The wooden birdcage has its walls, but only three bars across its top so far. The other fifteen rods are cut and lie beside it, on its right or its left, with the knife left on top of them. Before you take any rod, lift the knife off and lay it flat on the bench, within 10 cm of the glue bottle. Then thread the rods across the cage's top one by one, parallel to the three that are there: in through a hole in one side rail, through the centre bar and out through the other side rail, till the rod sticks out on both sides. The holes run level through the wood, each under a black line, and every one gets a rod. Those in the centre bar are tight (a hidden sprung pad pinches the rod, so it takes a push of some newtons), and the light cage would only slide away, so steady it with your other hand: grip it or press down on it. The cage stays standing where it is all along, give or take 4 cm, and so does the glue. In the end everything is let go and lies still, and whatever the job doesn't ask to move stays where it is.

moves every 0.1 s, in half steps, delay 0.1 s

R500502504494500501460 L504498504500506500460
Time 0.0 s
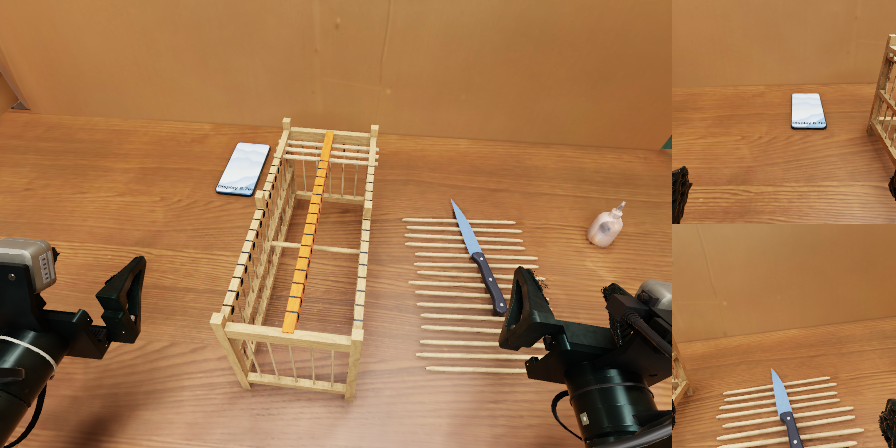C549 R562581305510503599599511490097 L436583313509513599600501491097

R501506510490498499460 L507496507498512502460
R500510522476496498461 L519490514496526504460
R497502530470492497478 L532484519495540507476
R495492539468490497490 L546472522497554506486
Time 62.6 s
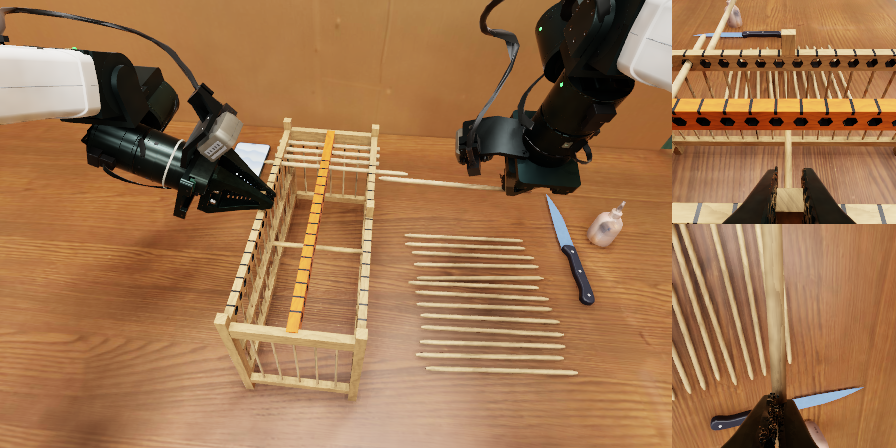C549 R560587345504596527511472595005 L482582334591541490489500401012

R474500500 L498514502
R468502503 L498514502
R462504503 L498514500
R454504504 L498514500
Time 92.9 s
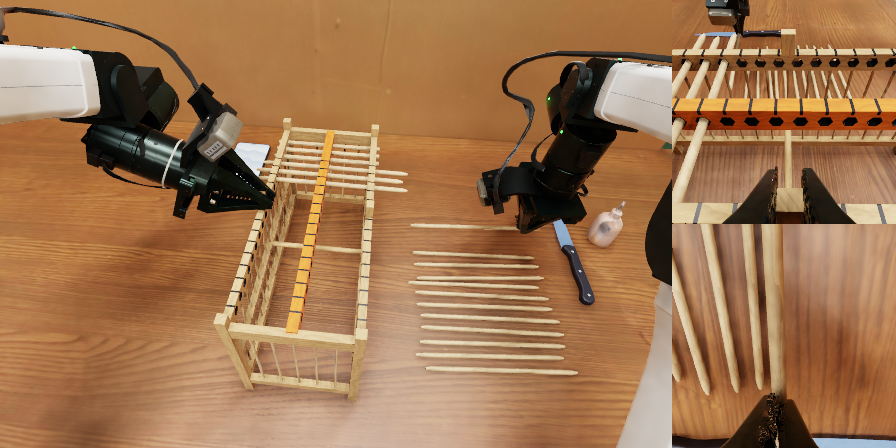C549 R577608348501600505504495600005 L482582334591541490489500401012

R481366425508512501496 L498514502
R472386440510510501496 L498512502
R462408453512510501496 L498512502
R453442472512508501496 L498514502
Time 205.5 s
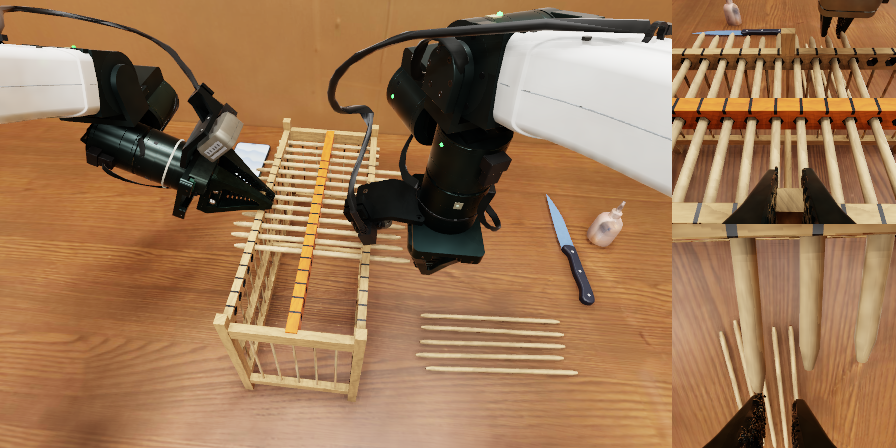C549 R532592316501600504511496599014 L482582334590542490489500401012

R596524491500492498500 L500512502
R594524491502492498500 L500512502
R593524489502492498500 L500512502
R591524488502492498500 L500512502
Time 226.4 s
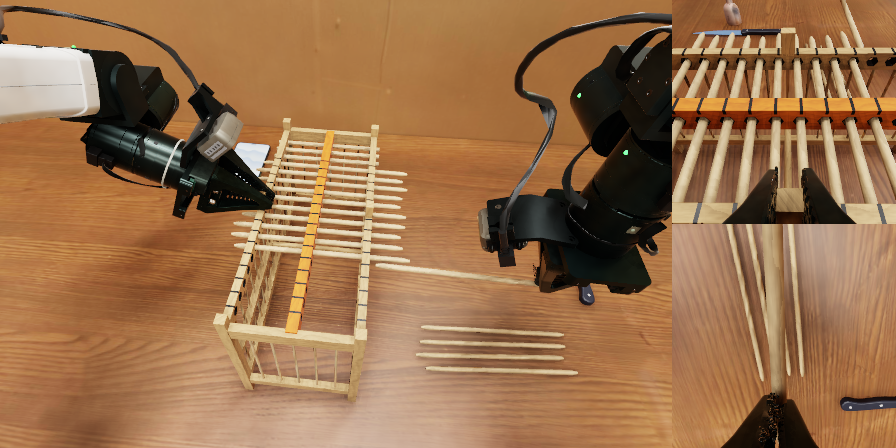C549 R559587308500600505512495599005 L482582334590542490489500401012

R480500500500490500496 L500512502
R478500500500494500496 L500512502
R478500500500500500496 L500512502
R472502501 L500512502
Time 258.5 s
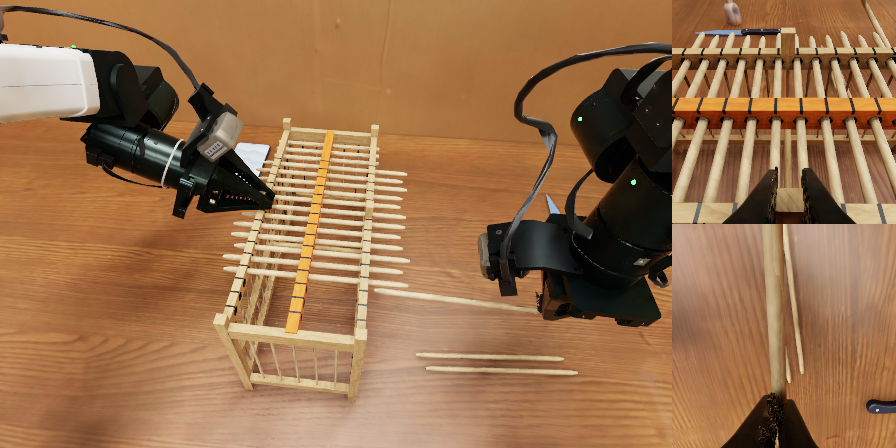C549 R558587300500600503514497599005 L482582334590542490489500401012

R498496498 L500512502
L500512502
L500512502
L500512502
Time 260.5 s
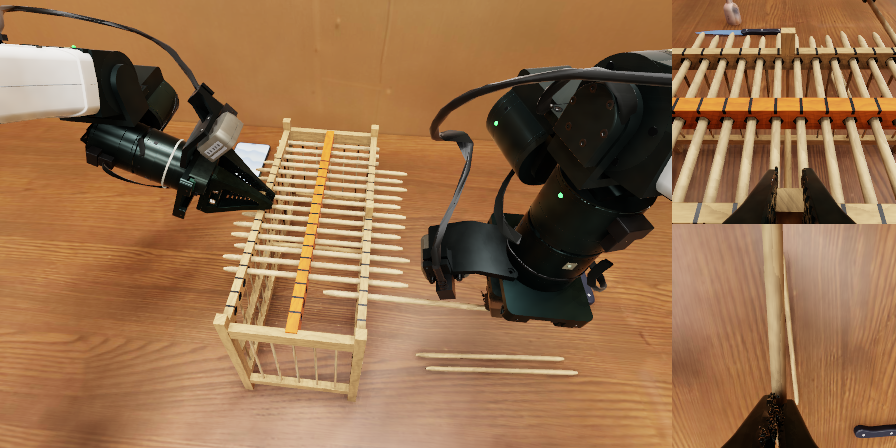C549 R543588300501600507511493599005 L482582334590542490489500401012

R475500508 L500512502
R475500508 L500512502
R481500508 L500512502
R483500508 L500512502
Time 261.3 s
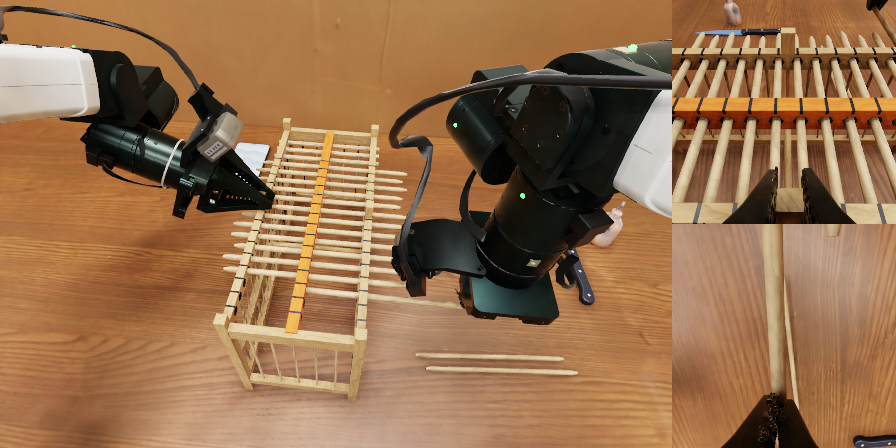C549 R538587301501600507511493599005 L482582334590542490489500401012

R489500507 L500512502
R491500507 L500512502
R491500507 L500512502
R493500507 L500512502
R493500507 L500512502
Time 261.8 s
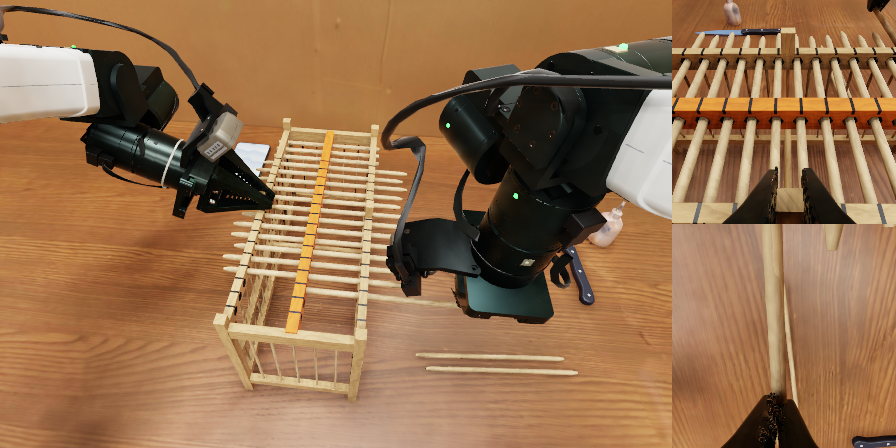C549 R537587301501600507510493599005 L482582334590542490489500401012

R492502505 L500512502
R494502503 L500512502
L500512502
L500512502
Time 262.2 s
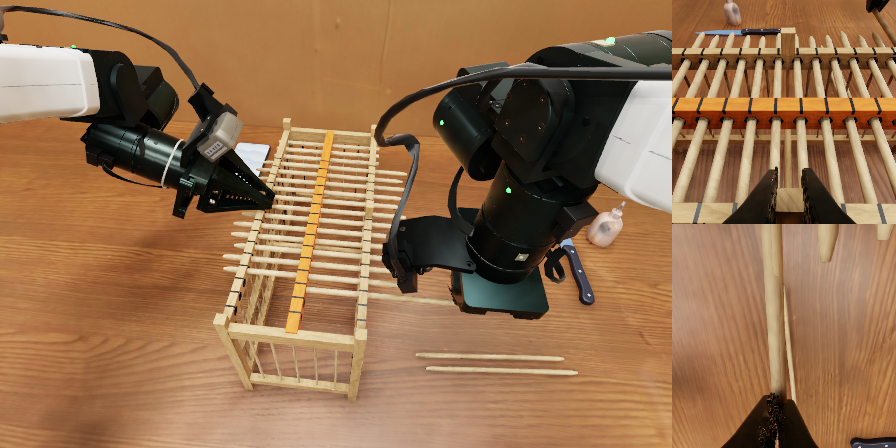C549 R537587301502600506510494599004 L482582334590542490489500401012

L500512502
L500512502
L500512502
L500512502
R492500501 L500512502
R482500502500500502496 L500512502
R468502503 L500512502
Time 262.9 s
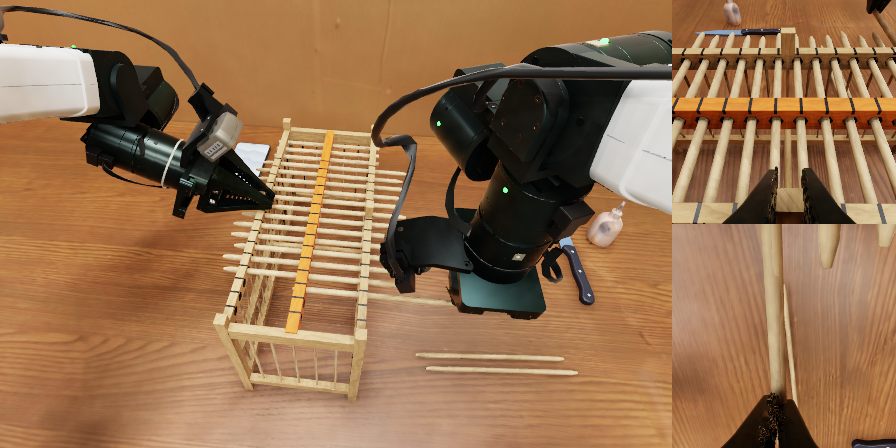C549 R535588302502600505510495599004 L482582334590542490489500401012

R458502502500498504496 L500512502
R452502502 L500512502
R448502503 L500512502
R446500505 L500512502
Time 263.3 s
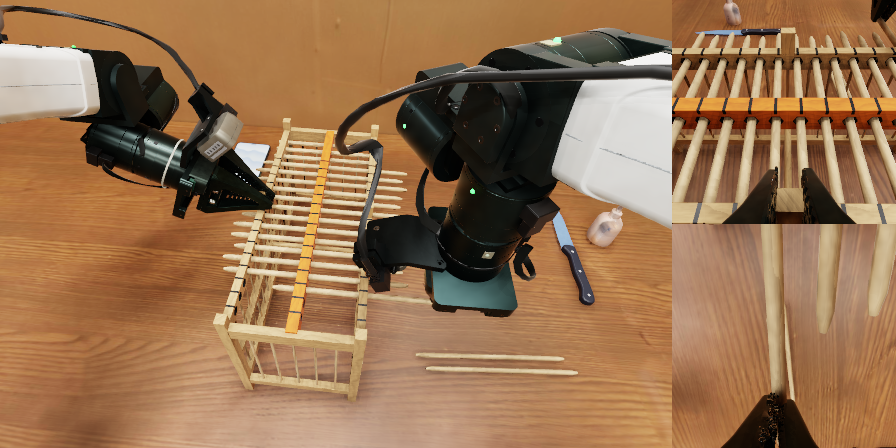C549 R529588302502600506509494599005 L482582334590542490489500401012

R446500503 L500512502
R446500503 L500512502
R444502505 L500512502
R442502505499500506496 L500512502
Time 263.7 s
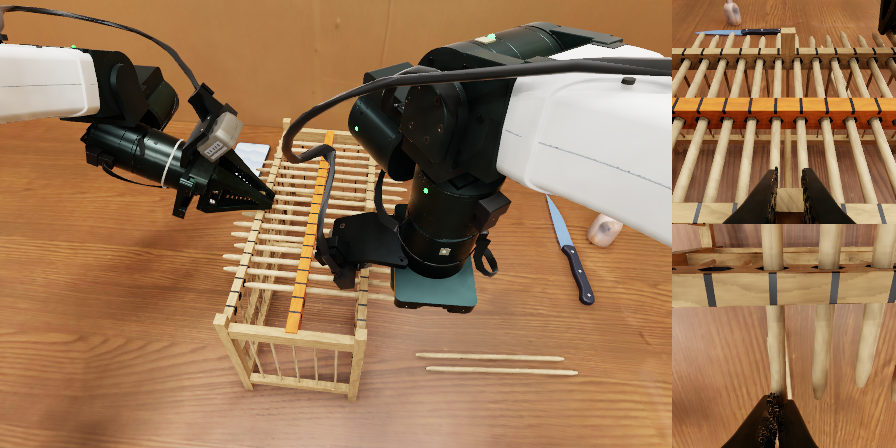C549 R520588303503600506509494599005 L482582334590542490489500401012

R442502505499500506496 L500512502
R446502505501500506496 L500512502
R454502506501500506496 L500512502
R470502505499500506496 L500512502
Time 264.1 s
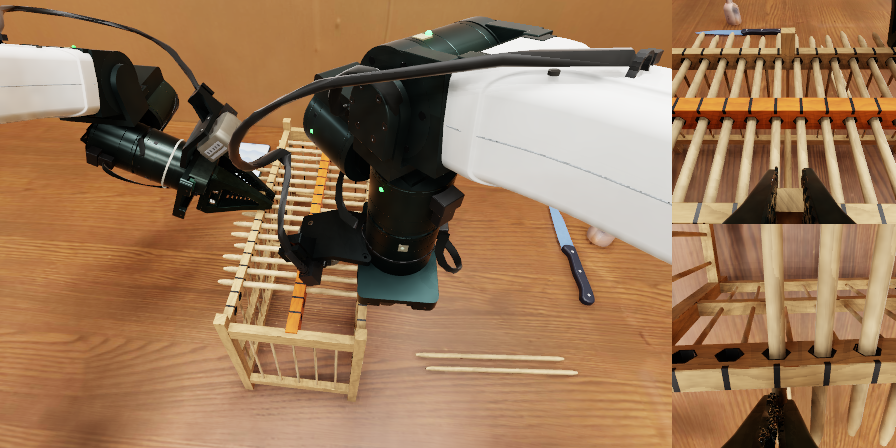C549 R514588303503600506510493599005 L482582334590542490489500401012

R480502504499498506496 L500512502
R500502502499498506514 L500512502
R514500501499498506510 L500512502
R546500496498498504506 L500512502
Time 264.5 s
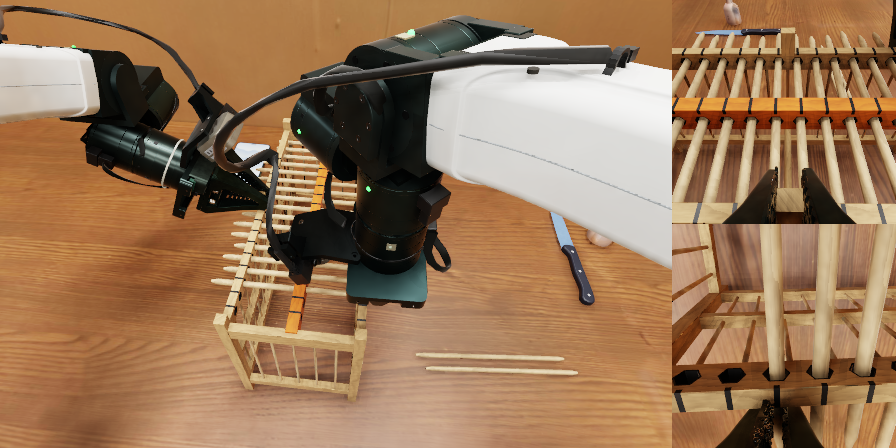C549 R513588304502600506510494599015 L482582334590542490489500401012

R573500489498498500500 L500512502
R585494488 L500512502
R587496490504494500500 L500512502
R592510492504492498500 L500512502
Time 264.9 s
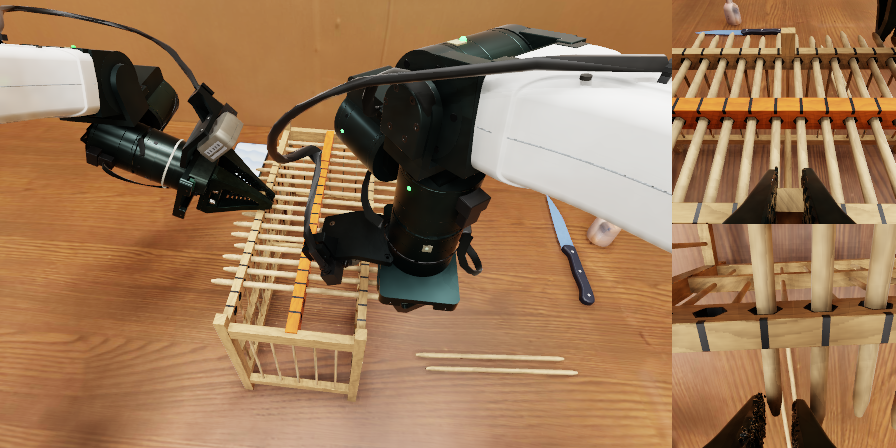C549 R525589303501600504513496599014 L482582334590542490489500401012

R594520493504490498500 L500512502
R592528496502486498500 L500512502
R590530496502486498500 L500512502
R588534494502484498500 L500512502
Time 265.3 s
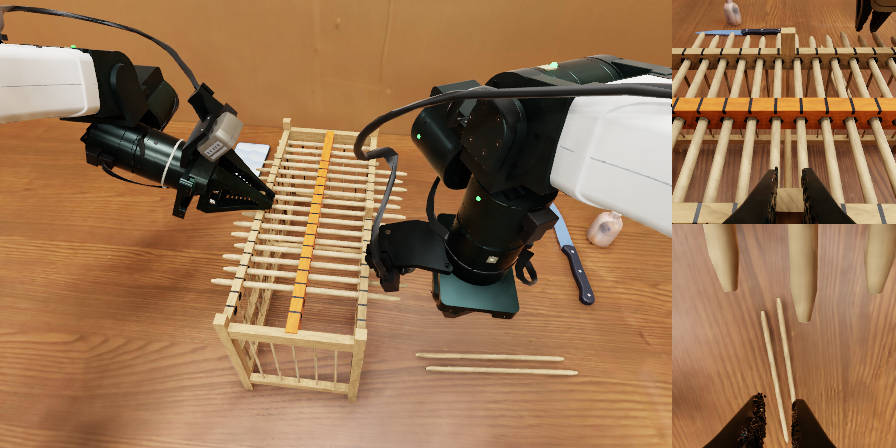C549 R537594304502600504513496599014 L482582334590542490489500401012

R585534490500484498500 L500512502
R585534490500484498500 L500512502
R583534490500484500500 L500512502
R581536491500484500500 L500512502
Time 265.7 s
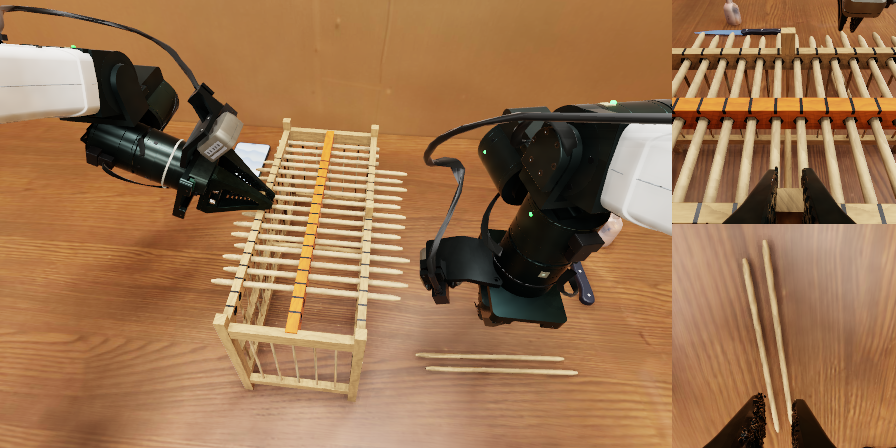C549 R551601305502600503512496599014 L482582334590542490489500401012

R581536489500484500500 L500512502
R579540489498484498500 L500512502
R579542487496484498500 L500512502
R577548485494482499500 L500512502
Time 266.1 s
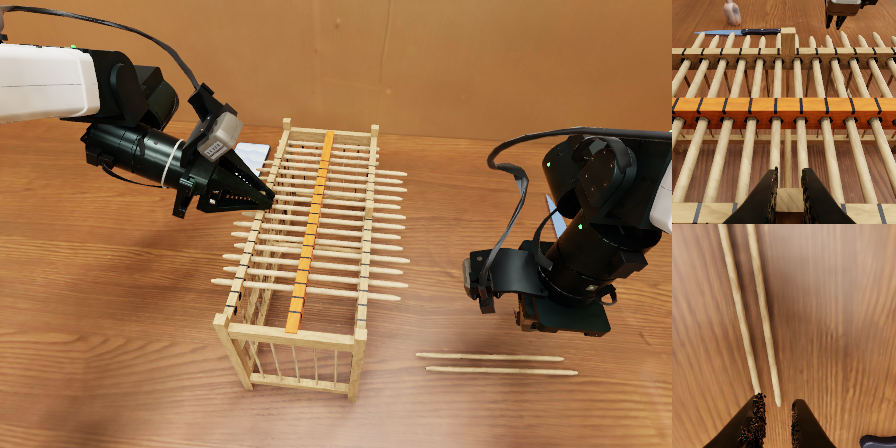C549 R565607306502600505510495599014 L482582334590542490489500401012

R575546485494482501500 L500512502
R551532483494484501500 L500512502
R535538483496486500500 L500512502
R525544484498488500500 L500512502
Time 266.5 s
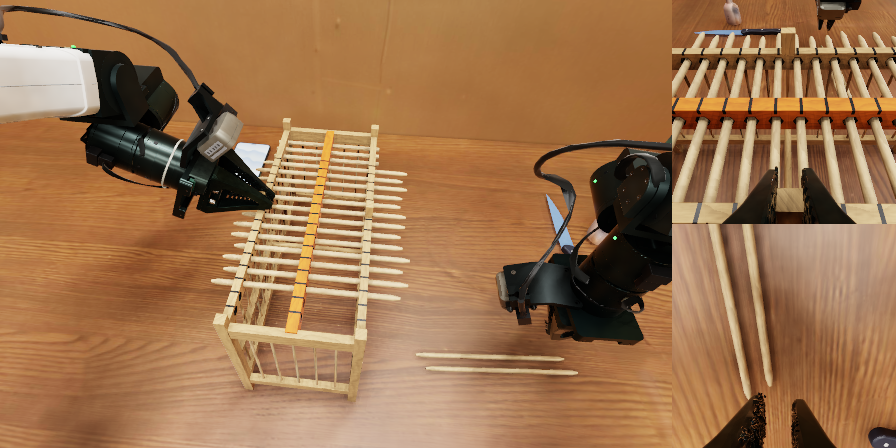C549 R573612307502600505506495600014 L482582334590542490489500401012

R522548480494490501500 L500512502
R520542476494494501500 L500512502
R518534480496494500500 L500512502
R514526481496494500500 L500512502
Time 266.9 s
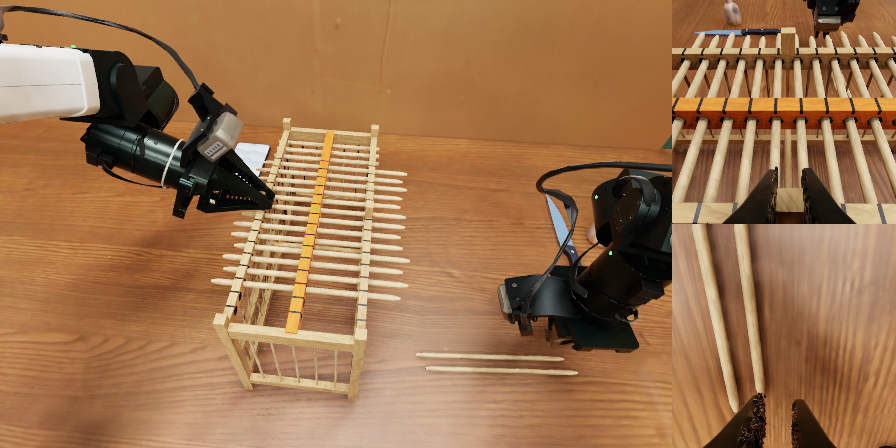C549 R576619307502600505504495600014 L482582334590542490489500401012

R510524481494496503500 L500512502
R506524481496496502500 L500512502
R506524481 L500512502
R504524480 L500512502
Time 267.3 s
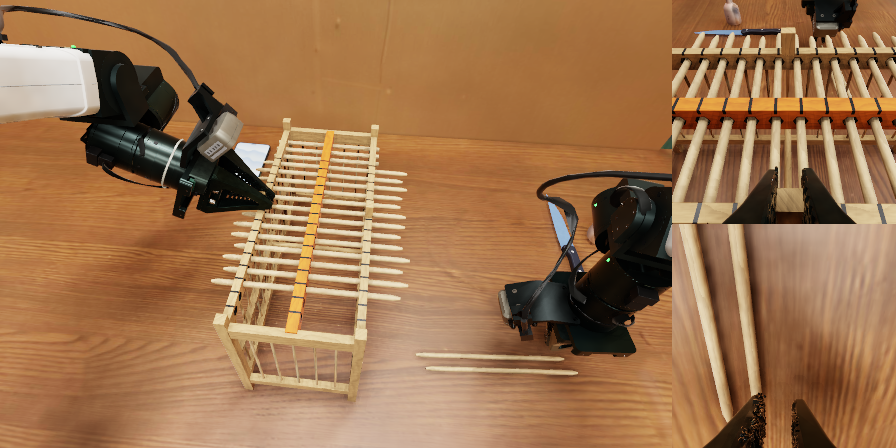C549 R577622307501600504503496600014 L482582334590542490489500401012

R504522480 L500512502
R504516480 L500512502
R504512480 L500512502
R506508481 L500512502
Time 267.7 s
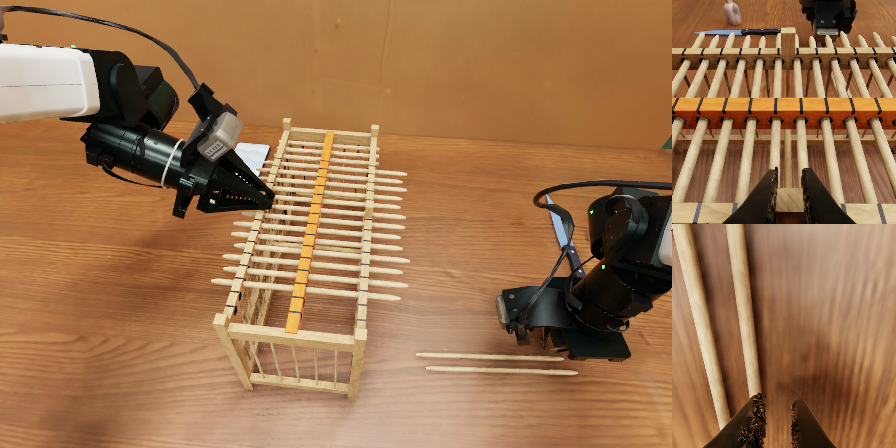C549 R577624307501600504503496600014 L482582334590542490489500401012

R506508479 L500512502
R504506482 L500512502
R504506482 L500512502
R505504486 L500512502
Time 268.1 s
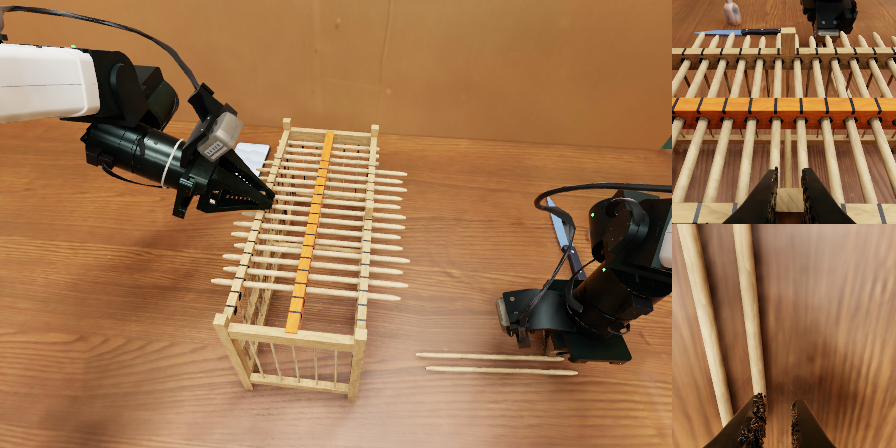C549 R577625305501600503503497600014 L482582334590542490489500401012

R503500492 L500512502
R502498498 L500512502
R502496502 L500512502
R502496502 L500512502
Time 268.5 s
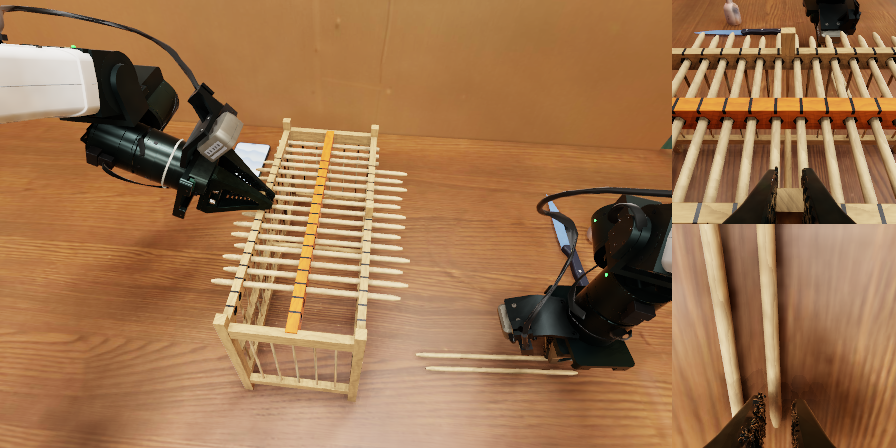C549 R577625304500600502502498600014 L482582334590542490489500401012

R502496502 L500512502
R500496502 L500512502
R500496502 L500512502
R500496502 L500512502
L500512502
L500512502
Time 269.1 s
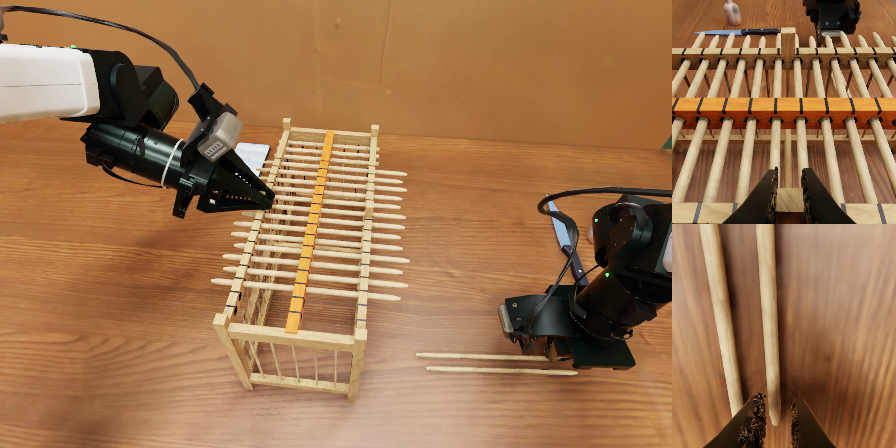C549 R577625304500600503502497600014 L482582334590542490489500401012

L500512502
L500512502
R500506498498500500500 L500512502
R497510494496500500500 L500512502
R497514494494500501500 L500512502
R497518492492500503500 L500512502
R499522490490500503500 L500512502
R497524490490500503500 L500512502
R497520492490500503500 L500512502
R497516494492500501500 L500512502
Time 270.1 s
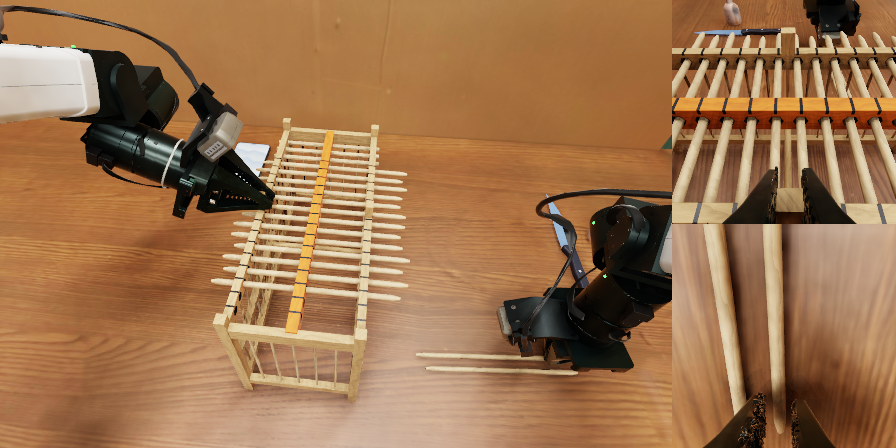C549 R577626303500600500502500600014 L482582334590542490489500401012

R499514494 L500512502
R502512496 L500512502
R502512496 L500512502
R502512496 L500512502
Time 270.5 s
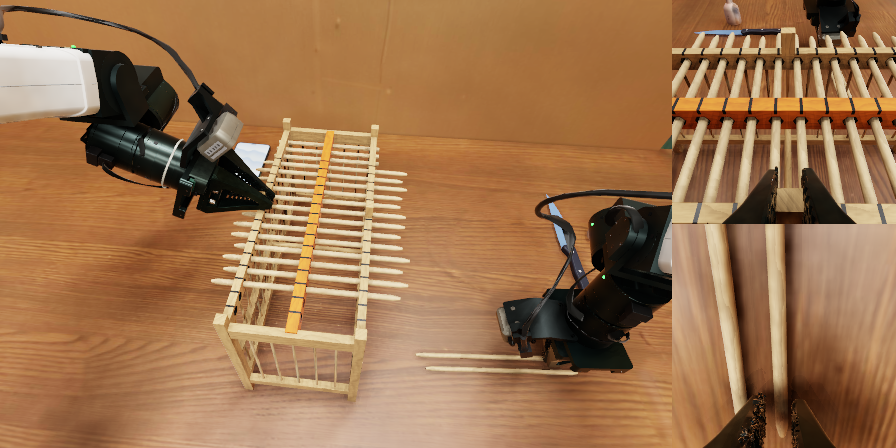C549 R577627303499600499502501600014 L482582334590542490489500401012

R502508498 L500512502
R502504500 L500512502
L500512502
L500512502
L500512502
L500512502
L500512502
R502502500500500500486 L500512502
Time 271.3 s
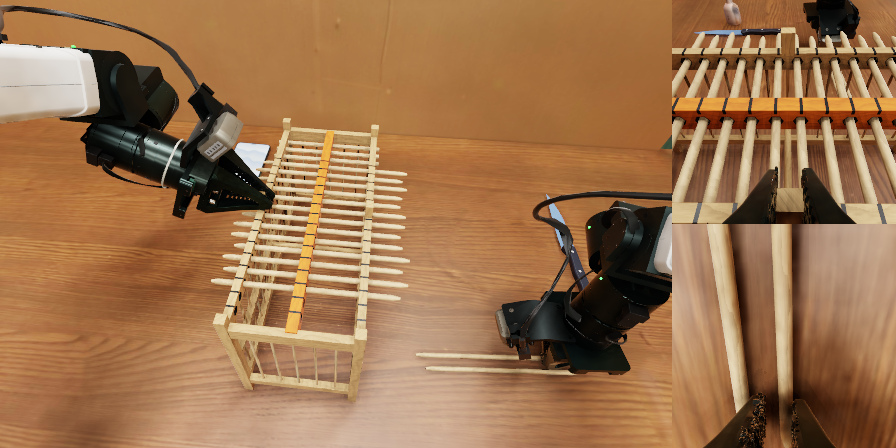C549 R577628303499600498502502600014 L482582334590542490489500401012

R502502500500500500486 L500512502
R500502496 L500512502
R499502494 L500512502
R500502496 L500512502
R503480506508500497496 L500512502
R505458516518500494496 L500512502
R510436525527500489496 L500512502
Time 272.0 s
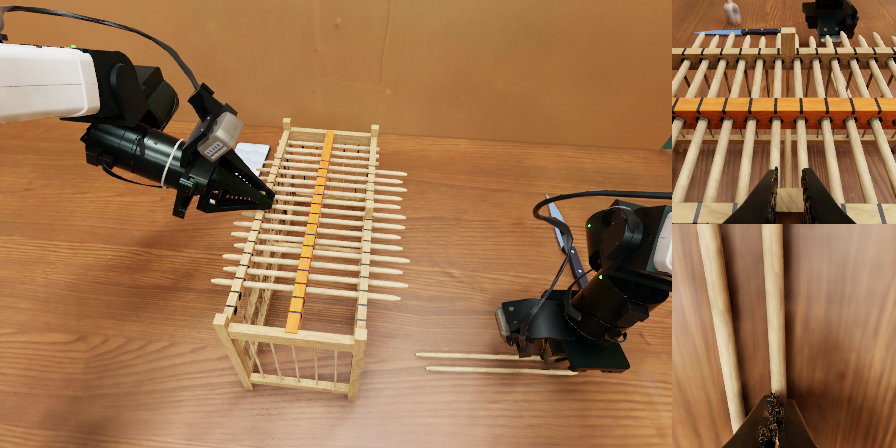C549 R577627304500600499502501600004 L482582334590542490489500401012

R511416533537500487496 L500512502
R499408508523502492496 L500512502
R486406481506504499496 L500512502
R477392468496506504496 L500512502
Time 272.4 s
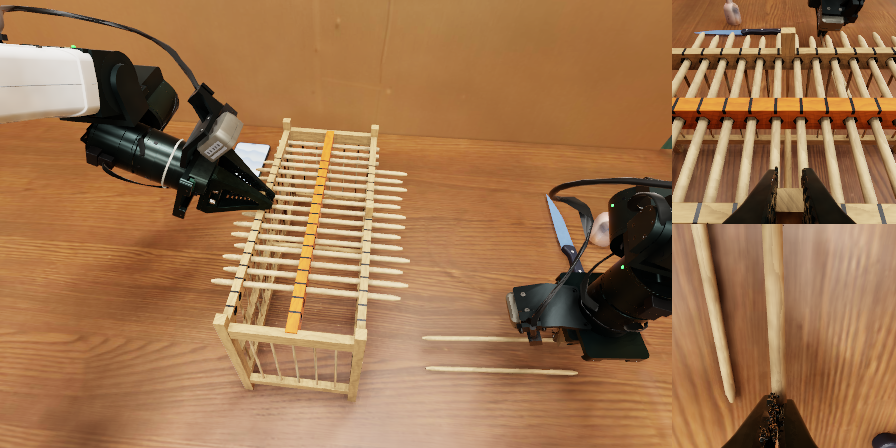C549 R577616302502600506503494600004 L482582334590542490489500401012

R478372480500508502496 L500512502
R474364480504508502496 L500512502
R472366476504510502496 L500512502
R465392487508508501496 L500512502
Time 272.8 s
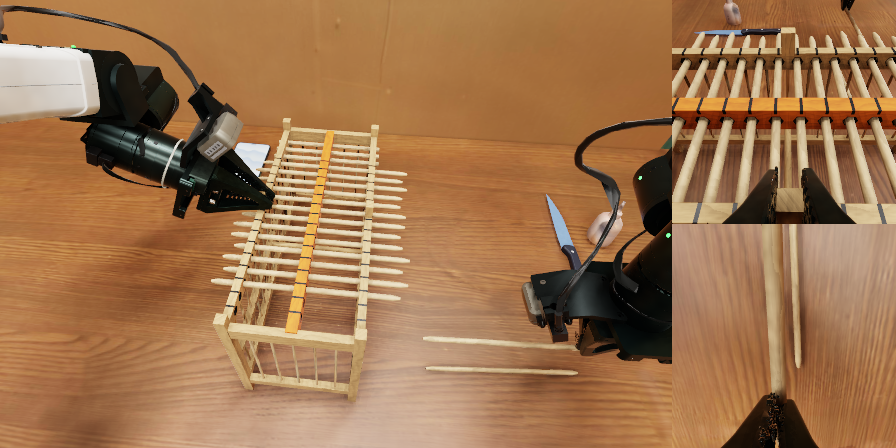C549 R572596294499600495508505600004 L482582334590542490489500401012

R456416498512506499496 L500512502
R450448507516506499496 L500512502
R453464510518506498496 L500512502
R459472510518506500496 L500512502
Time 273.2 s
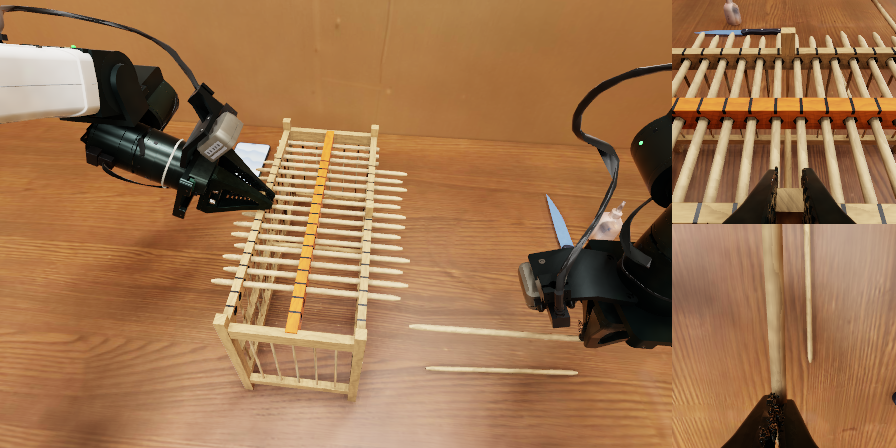C549 R566590294500600497508503600004 L482582334590542490489500401012

R472476507514506501496 L500512502
R476480504512506501496 L500512502
R476482504512506501496 L500512502
R474482504512506501496 L500512502
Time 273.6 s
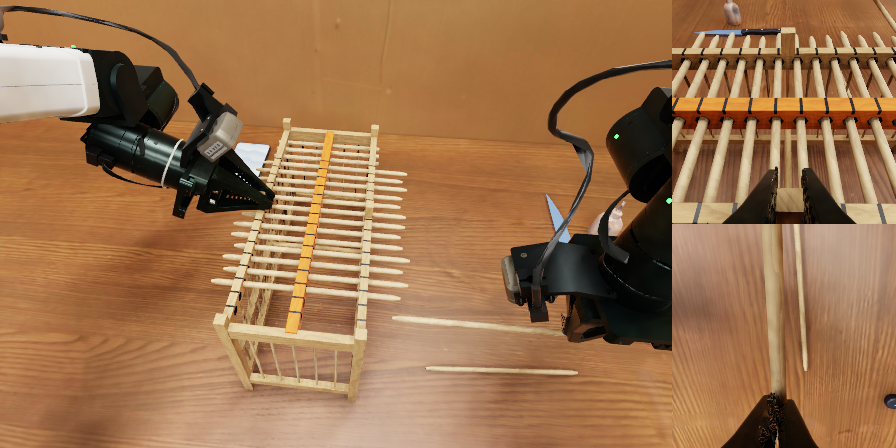C549 R562589294500600499510501599005 L482582334590542490489500401012

R480482502512504501496 L500512502
R480484502510504501496 L500512502
R480486502510504501496 L500512502
R478486504512504501496 L500512502
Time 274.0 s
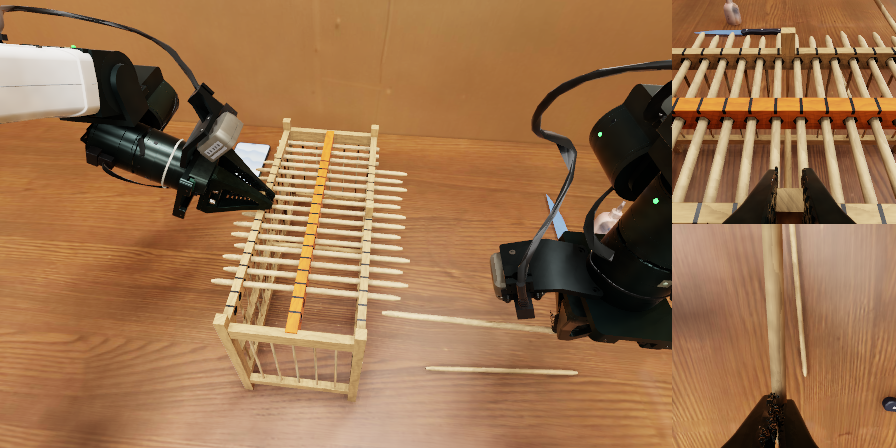C549 R560588295501600500512500599005 L482582334590542490489500401012

R484486501510504501496 L500512502
R488486501510504501496 L500512502
R492488499508502501496 L500512502
R492488499508500501496 L500512502
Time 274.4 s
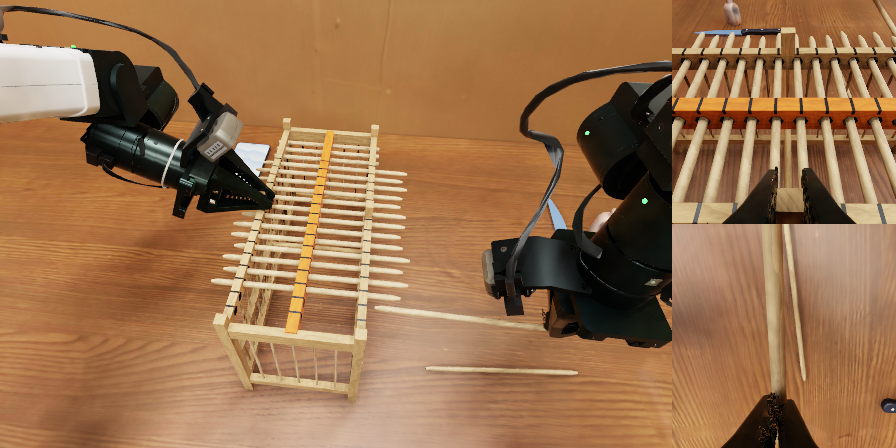C549 R558588295501600501514499599005 L482582334590542490489500401012

R494488499508500501496 L500512502
R494488499508500501496 L500512502
R494490499508500501496 L500512502
R496494500 L500512502
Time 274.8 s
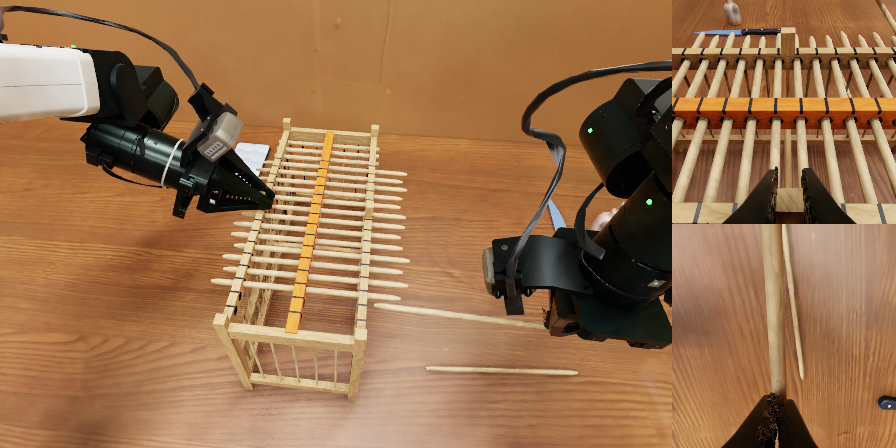C549 R558587295501600504514496599004 L482582334590542490489500401012

L500512502
L500512502
L500512502
L500512502
L500512502
R494500501500496502496 L500512502
R490500499 L500512502
R482502500500490502496 L500512502
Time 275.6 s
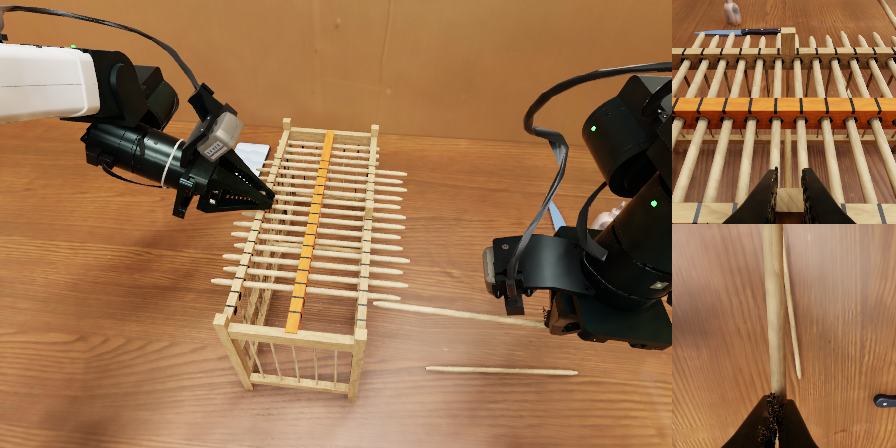C549 R558587295501600505513495599005 L482582334590542490489500401012

R478500500500488502496 L500512502
R476500500500492500496 L500512502
R474498500500498500496 L500512502
R470500501 L500512502
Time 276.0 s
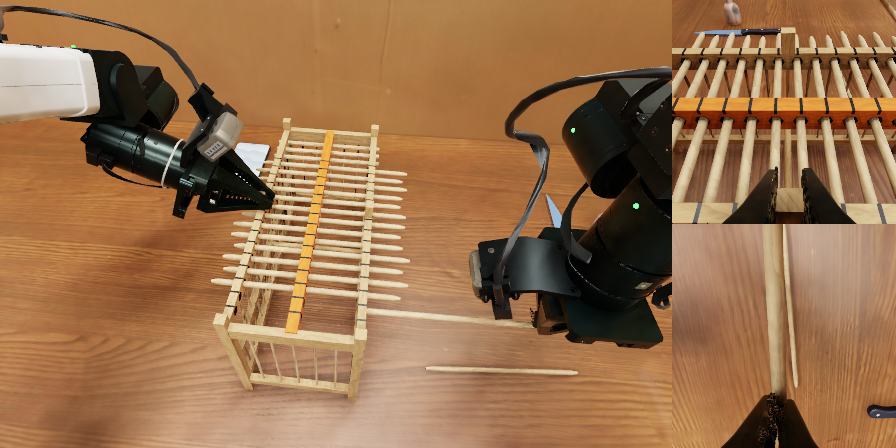C549 R554587295500600506509494599005 L482582334590542490489500401012

R466502501 L500512502
R462502503 L500512502
R458504504 L500512502
R456504506 L500512502
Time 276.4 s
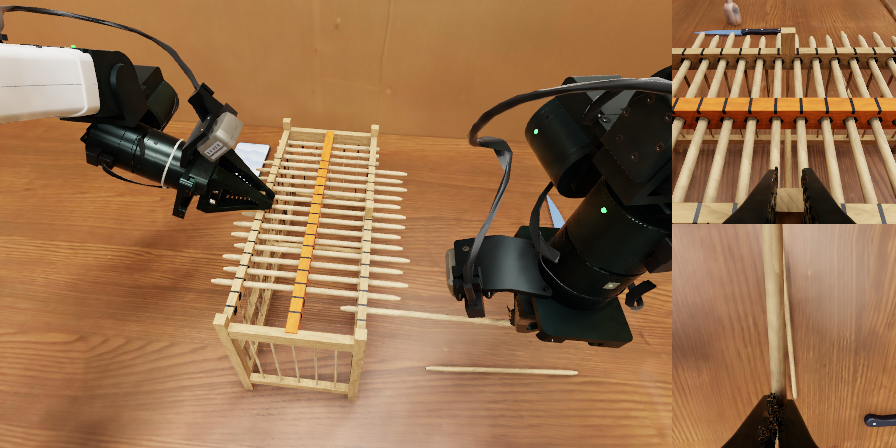C549 R548587296501600507509493599004 L482582334590542490489500401012

R458504506496502498496 L500512502
R470502505 L500512502
R474498506 L500512502
R477498508 L500512502
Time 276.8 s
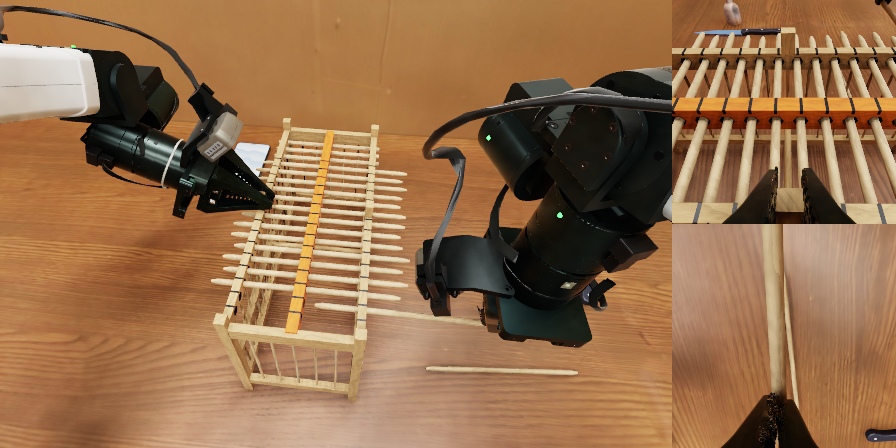C549 R541588296500600506511494599005 L482582334590542490489500401012

R479496508 L500512502
R485496507 L500512502
R487498507 L500512502
R485498509 L500512502
